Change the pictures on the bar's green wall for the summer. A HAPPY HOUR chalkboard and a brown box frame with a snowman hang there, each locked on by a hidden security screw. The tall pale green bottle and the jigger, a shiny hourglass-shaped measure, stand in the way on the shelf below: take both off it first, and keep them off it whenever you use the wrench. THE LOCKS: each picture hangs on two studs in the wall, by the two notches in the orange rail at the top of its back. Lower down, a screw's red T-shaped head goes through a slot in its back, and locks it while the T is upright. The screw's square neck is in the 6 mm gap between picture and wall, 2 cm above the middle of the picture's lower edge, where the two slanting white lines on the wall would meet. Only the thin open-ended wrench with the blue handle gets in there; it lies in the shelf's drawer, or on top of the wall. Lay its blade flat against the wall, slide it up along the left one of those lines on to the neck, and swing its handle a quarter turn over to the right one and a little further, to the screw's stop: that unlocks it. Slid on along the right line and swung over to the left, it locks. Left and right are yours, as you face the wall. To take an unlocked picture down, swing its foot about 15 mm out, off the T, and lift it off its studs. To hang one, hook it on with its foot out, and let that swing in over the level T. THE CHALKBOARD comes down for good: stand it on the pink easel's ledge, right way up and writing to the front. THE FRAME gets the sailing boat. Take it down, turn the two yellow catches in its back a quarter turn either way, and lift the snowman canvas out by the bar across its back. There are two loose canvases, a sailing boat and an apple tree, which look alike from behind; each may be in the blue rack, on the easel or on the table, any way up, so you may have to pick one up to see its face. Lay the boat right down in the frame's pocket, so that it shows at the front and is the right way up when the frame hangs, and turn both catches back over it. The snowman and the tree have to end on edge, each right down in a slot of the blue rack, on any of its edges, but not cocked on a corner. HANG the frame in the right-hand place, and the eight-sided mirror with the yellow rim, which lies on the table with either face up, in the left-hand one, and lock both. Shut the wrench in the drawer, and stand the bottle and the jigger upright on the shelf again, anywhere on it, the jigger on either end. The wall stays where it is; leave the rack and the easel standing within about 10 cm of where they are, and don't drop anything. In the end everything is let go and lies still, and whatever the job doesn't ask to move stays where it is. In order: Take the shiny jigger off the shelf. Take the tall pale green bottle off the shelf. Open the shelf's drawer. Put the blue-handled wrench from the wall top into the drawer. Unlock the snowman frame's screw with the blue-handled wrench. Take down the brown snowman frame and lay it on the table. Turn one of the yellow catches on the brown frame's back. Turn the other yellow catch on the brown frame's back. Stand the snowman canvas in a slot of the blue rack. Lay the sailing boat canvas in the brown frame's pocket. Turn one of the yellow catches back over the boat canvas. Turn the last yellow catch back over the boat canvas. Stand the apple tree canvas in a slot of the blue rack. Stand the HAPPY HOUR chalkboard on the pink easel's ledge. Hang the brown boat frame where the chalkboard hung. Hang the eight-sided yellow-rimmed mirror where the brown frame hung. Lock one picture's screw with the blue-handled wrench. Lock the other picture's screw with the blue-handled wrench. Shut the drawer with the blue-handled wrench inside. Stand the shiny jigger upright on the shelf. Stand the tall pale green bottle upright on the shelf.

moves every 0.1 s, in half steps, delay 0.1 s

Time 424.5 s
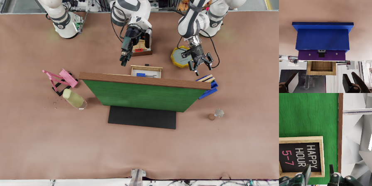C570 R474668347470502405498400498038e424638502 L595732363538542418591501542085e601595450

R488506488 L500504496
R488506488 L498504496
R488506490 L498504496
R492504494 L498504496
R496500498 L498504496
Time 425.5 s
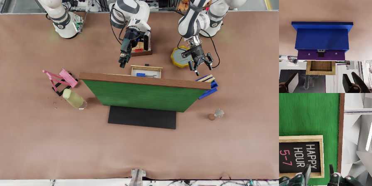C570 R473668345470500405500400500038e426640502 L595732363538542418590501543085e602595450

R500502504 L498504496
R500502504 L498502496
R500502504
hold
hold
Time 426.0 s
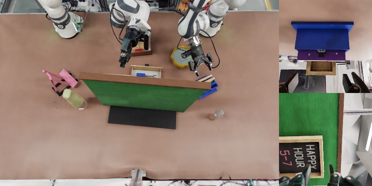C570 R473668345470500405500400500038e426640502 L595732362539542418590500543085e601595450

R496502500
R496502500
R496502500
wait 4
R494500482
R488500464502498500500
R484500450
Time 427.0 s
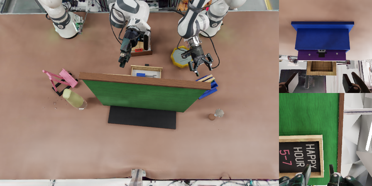C570 R472668345469500405500400500038e426640501 L595732362539542418591500542085e600595450

R484502442
R490502450
R496502456
R502500464
R506498472
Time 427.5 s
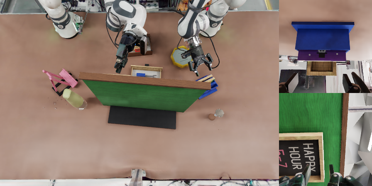C570 R468669338469502405500400498038e427640498 L595733362539542418590500543085e600595450

R508496472
R510494472
R510494470
R512494472
R512494472
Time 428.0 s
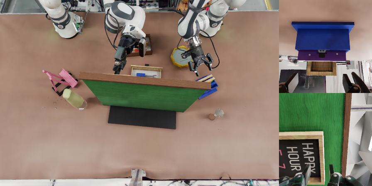C570 R467669335469502405500400498038e428640496 L595733362539542418590501543085e600595450

R514494472496496500500
R516492476496496502500
R518492480496496502500
R518492482494496500500
R518492484494496500500
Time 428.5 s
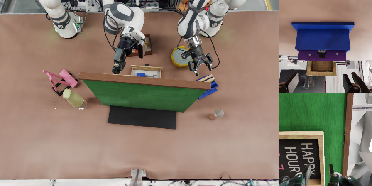C570 R466669333469502405500400497038e428640495 L595733362539542418590501543085e600595450

R518492484494496500500
R516494486
R512496490
R508500494
R504504498
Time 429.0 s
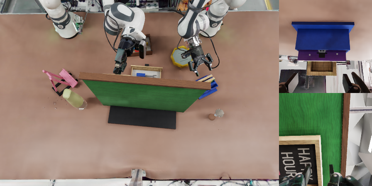C570 R468668331471501404500400499038e429640494 L595733362538542418590501543085e600595450

R502504502
R500504502
hold
hold
R498500502502502500462
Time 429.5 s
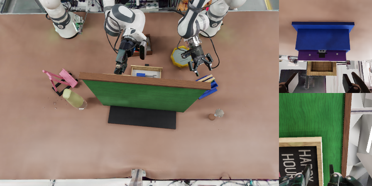C570 R469668331471499404501400501038e430642494 L595733362538542418591501543085e600595450

R498498502502502500462
R498498502502502500463
R496500502502502500477
R496500502502502500492
R496500502502502500492
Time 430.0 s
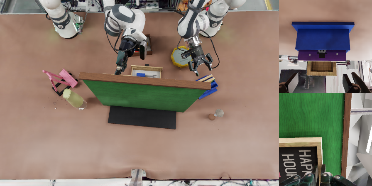C570 R469668331471499404501400501008e430642494 L595733362538542418591501543085e600595450

R496500502502502500492
R496500502
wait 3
R498500500510500500492
R498500500516500498492
R498498500522500498492
R498498498524500496492
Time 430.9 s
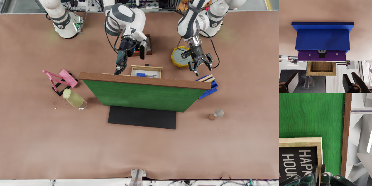C570 R468668331471501404501400498008e429640493 L595733362538542418591500543085e600595450

R498498498526500496492
R498498498526500496492
R500502498520500496492
R504504500514500496492
R506506500508500498492
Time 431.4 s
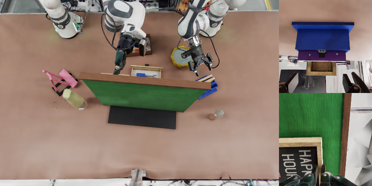C570 R468667331470513405500401486008e425631490 L595733362538542418590501543085e601595450

R506508500
R506508500
R506508500
R504508500
R502506500
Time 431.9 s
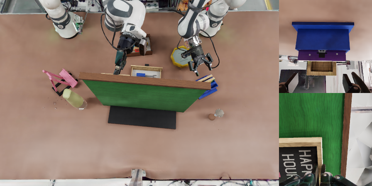C570 R468667331471515406499401484008e425629489 L595732362538542418590501543085e601595450

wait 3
R498498498
R498494498
R498488496
R498482496
R498478498
R498472498
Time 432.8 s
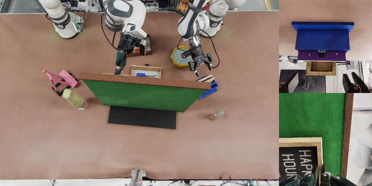C570 R468667331470516406500401483008e424629489 L595732362538542418590501543085e601595450

R500468498
R502464498
R502466498
R500470500
R500476500
